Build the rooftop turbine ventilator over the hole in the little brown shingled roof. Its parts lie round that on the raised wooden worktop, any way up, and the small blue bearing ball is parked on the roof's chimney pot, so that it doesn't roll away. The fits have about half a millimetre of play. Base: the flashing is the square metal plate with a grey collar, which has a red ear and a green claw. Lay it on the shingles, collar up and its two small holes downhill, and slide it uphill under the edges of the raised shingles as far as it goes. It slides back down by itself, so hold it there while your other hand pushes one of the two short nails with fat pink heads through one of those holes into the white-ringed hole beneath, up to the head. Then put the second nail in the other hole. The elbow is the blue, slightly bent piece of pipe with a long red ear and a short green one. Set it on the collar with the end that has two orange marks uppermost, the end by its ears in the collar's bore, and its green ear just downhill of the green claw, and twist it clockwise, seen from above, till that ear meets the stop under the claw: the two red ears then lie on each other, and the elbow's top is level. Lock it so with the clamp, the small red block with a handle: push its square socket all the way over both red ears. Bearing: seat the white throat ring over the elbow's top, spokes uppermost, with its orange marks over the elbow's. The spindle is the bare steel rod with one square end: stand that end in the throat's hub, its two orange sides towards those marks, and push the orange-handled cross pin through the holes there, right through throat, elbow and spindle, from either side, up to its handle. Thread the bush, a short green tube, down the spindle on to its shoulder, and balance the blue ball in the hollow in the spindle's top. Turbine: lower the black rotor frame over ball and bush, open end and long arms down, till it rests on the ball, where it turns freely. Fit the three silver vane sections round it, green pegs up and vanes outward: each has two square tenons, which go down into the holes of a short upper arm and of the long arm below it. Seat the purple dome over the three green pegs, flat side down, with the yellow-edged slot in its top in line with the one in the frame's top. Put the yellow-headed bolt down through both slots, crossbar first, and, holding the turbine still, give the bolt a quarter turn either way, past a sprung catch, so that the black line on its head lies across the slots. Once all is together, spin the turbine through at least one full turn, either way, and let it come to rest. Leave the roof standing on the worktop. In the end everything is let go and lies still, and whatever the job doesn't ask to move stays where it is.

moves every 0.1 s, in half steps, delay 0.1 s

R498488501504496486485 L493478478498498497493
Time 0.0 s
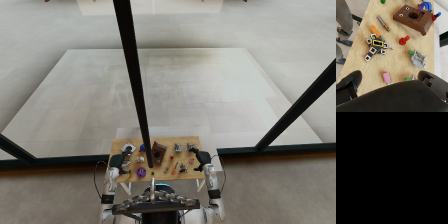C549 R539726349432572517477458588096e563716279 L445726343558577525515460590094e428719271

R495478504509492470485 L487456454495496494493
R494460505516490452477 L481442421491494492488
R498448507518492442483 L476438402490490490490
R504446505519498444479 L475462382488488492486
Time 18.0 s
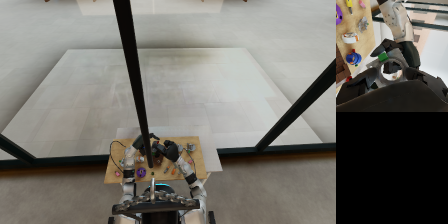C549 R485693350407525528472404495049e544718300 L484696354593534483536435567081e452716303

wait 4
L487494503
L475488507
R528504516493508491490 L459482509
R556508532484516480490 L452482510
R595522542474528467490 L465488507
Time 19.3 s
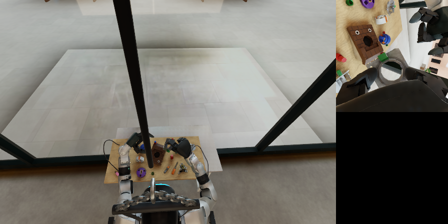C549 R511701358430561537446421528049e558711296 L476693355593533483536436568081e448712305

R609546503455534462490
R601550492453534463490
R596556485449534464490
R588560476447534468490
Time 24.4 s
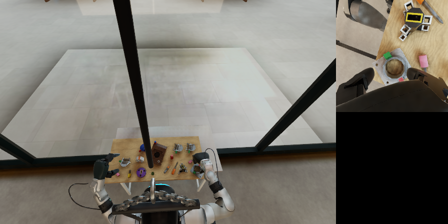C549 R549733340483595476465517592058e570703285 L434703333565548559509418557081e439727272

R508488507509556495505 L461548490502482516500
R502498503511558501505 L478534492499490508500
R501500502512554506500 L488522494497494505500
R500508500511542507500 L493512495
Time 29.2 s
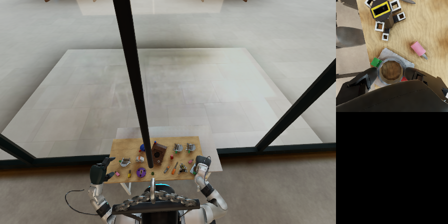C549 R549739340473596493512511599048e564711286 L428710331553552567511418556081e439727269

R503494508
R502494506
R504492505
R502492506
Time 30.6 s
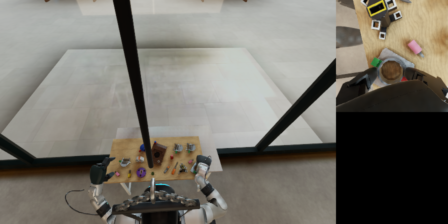C549 R549739341473596495512509599048e564711286 L428710331553552567511418556082e439727269

R496508498
R496504498
R496504498
R496504498
R496504498
R499504498
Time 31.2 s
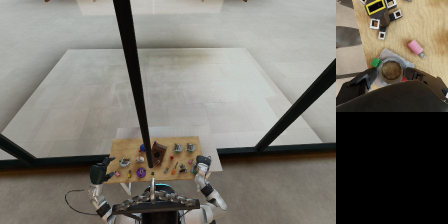C549 R549740341473596495512509599048e564712286 L428710331553552567511418556082e439727269

hold
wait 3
R499500498497500500521 L500480500506502501500
R499500498498500501521 L501462502508504501500
R499502498498500501518 L501484502504502499500
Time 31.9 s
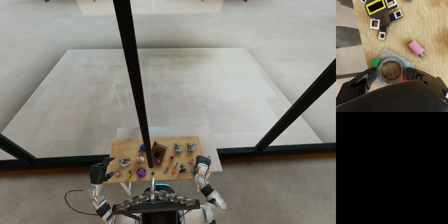C549 R549741340473596494512510599052e564712286 L427708331553551567511417554082e438727269

R500500500500500500511 L502518499496498498500
R501498502502500499508 L502526499
R501498502502500499507 L501516502
R501484502502500499506 L501504502
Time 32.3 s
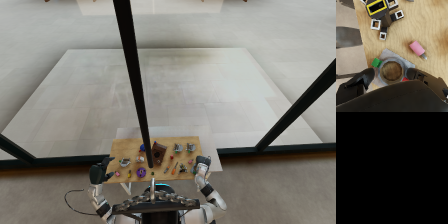C549 R549741340473596493512510599058e564712286 L427710331553552567510418556082e439727269

R502472503502502499505 L503504500
R501456502502500499505
R501448502504500499505
R497454502503498500505
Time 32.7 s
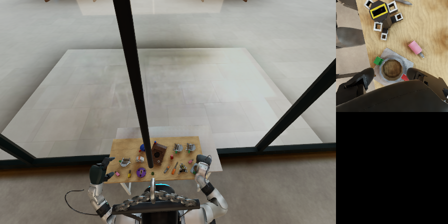C549 R549735340473596493512510599058e565710287 L427710331553552567510418556082e439727269

R494462505504496502505
R498490501501500502505
R503516498497502500505
R503520498
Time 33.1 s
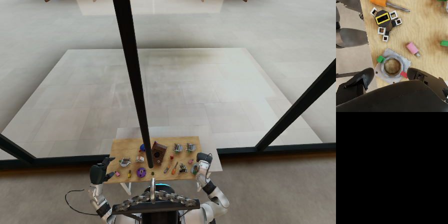C549 R549732341472596494511510599059e566708288 L428710331553552567510418556082e439727269

R503512500
R502504499
hold
hold
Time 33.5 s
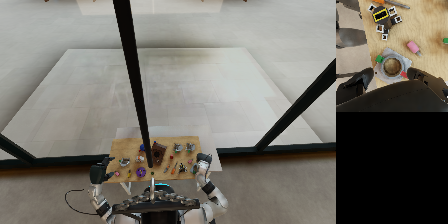C549 R549734341473596493512510599059e565709288 L428710331553552567510418556082e439727269

hold
R499514498
R497522500
R498526501
R500520500
R502518499
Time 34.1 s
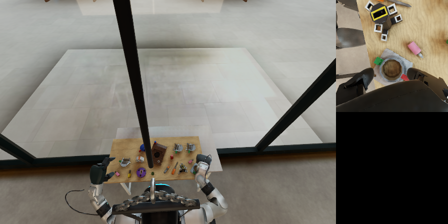C549 R549737341472596493512510599059e565710287 L428710331553552567510418556082e439727269

R500516500
R500518500
R500518500
R500512500
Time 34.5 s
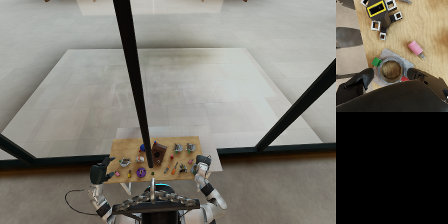C549 R549740341473596493512510599059e564712286 L428710331553552567510418556082e439727269

R500506500
hold
hold
hold
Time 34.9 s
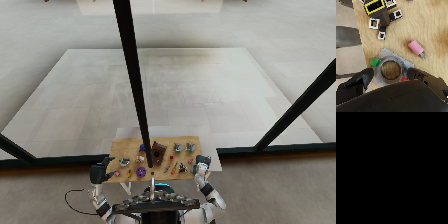C549 R549741341473596493512510599059e564712286 L428710331553552567510418556082e439727269

R499502498500500500460
R499500498500500500460
R500500500500500500460
R500500500500500500460
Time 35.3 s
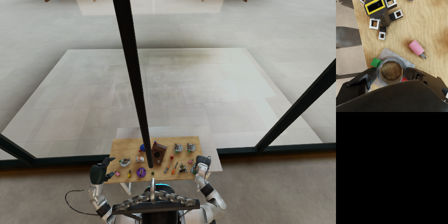C549 R549741341473596493512510599048e564712286 L428710331553552567510418556082e439727269

R500500500500500500460
R500500500500500500460
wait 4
R500488500
R500478500
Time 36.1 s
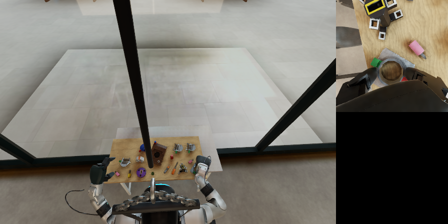C549 R549741341473596493512511599048e564712286 L428710331553552567510418556082e439727269

R497460500
R498448501
R501476502
R503512500
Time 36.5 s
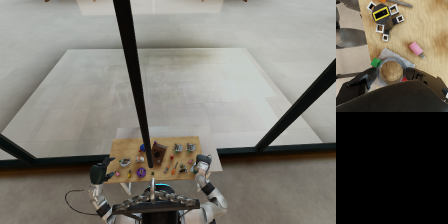C549 R549735340472596492512512599048e565710287 L428710331553552567510418556082e439727269

R501524502
R505518503
R504506505
R502502503
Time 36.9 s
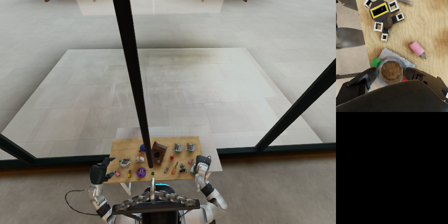C549 R549739340472596493512511599048e564711286 L428710331553552567510418556082e439727269

hold
hold
R500504503
R500510503
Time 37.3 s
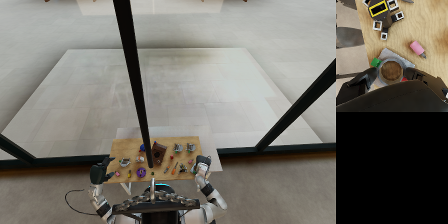C549 R549739340473596493512511599048e564712286 L428710331553552567510418556082e439727269

R501512502
R500510500
hold
hold
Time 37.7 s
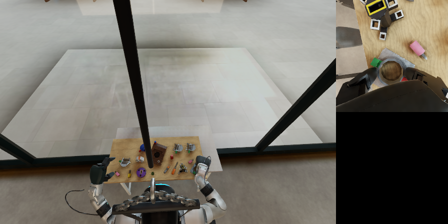C549 R549741340473596493512511599048e564712286 L428710331553552567510418556082e439727269

hold
R500500500500500500520 L500480500504502502500
R500500500500500500520 L501462502508504504500
R500500500500500500517 L500484500504502499500
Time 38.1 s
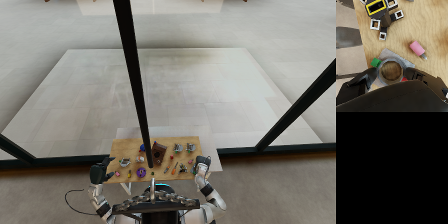C549 R549741340473596493512510599052e564712286 L428708331553552567512417555082e439727269

R500500500500500500511 L500520500496498495500
R500500500500500500509 L497526500495498497500
R500500500500500500507 L498516501
R500488500500500500506 L498504501
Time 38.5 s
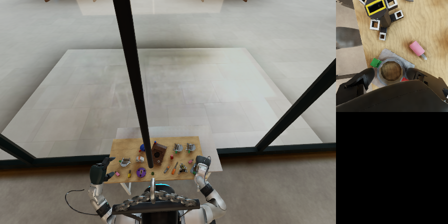C549 R549741340472596493512510599058e564712286 L428710331553552567511418556082e439727269

R500474500500500500505
R500458500502500499505
R500448500502500499505
R498450504504500499505
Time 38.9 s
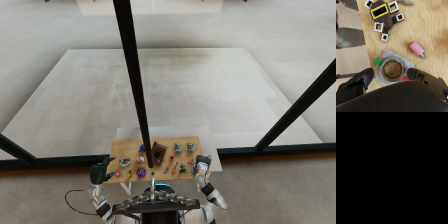C549 R549736340473596492512511599058e565710287 L428710331553552567511418556082e438727269

R494456505506496501505
R498486501503500500505
R504510499502504499500
R506514501
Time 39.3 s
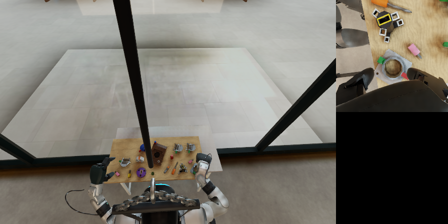C549 R548733340472596493511511599059e566708288 L428710331553552567511418556082e438727269

R507508502
R504500502
hold
hold
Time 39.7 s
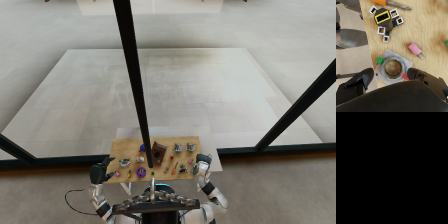C549 R548734340472596493512511599059e565709288 L428710331553552567511418556082e438727269

hold
hold
hold
hold
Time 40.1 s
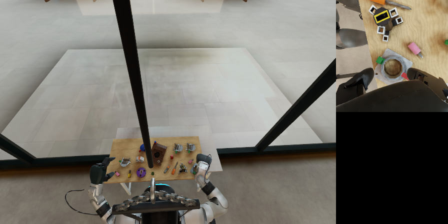C549 R549734340473596494513510599059e565709288 L428710331553552567511418556082e438727269

hold
R500510500
R500520500
R501524502
R501518502
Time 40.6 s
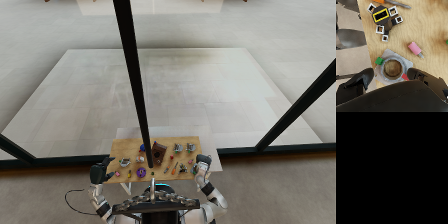C549 R549736340472596494513510599059e565710287 L428710331553552567511418556082e438727269

R501516502
R500516500
R499518498
R499518498
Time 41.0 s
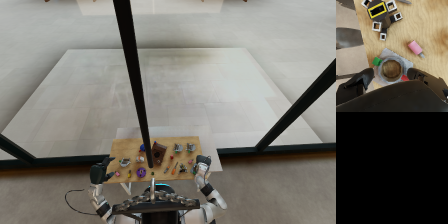C549 R549739340473596495513509599059e564712286 L428710331553552567511418556082e438727269

R500514500
R500508500
hold
hold
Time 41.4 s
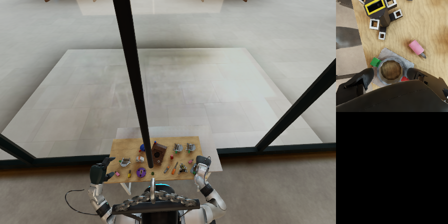C549 R549741340473596494513509599059e564712286 L428710331553552567511418556082e438727269

hold
R497500500497498502460
R497500500498498501460
R499500498498498501460
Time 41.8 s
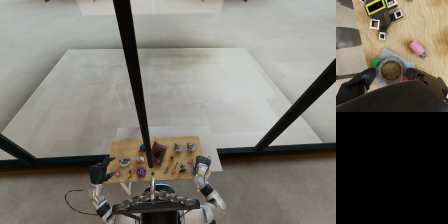C549 R549741340473596494513510599048e564712286 L428710331553552567511418556082e438727269

R500500500500500500460
R500500500500500500460
R500500500500500500460
hold
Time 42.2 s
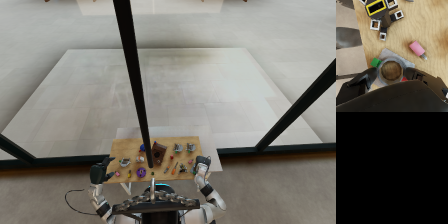C549 R549741340472596493512510599048e564712286 L428710331553552567511418556082e438727269

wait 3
R500488500
R500476500
R498460501
R497452502
R500480503
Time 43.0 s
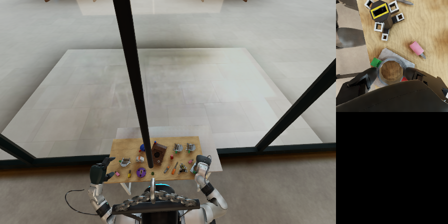C549 R549736340472596492512512599048e565711286 L428710331553552567511418556082e438727269

R501514502
R503526500
R504520502
R502508503
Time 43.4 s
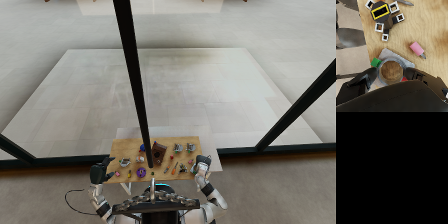C549 R549738340472596493512511599048e564711286 L428710331553552567511418556082e438727269

R501504502
hold
hold
hold
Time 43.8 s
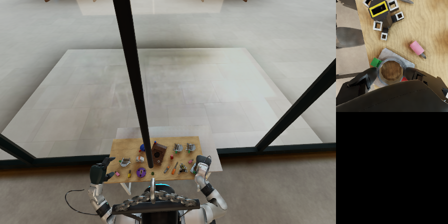C549 R549739340472596493512511599048e564711286 L428710331553552567511418556082e438727269

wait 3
R498506501
R498512501
R500514500
R500510500
R500504500
